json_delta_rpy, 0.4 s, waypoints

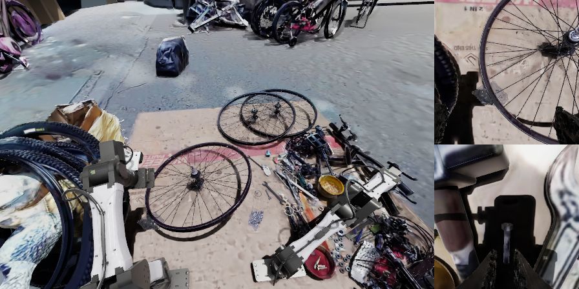R 260 -716 38, 22 -12 -97, -85 -51 -13, 17. L 274 275 325, 48 0 -87, 2 -100 1, 94. Camera -119 8 894, 69 -5 -72, -9 -100 -2

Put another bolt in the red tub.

{"right": {"position": {"x": 2.8, "y": 0.1, "z": -25.8}, "rotation": {"roll": 2.4, "pitch": 1.3, "yaw": 0.0}}, "left": {"position": {"x": 0.0, "y": 0.0, "z": 0.2}}}
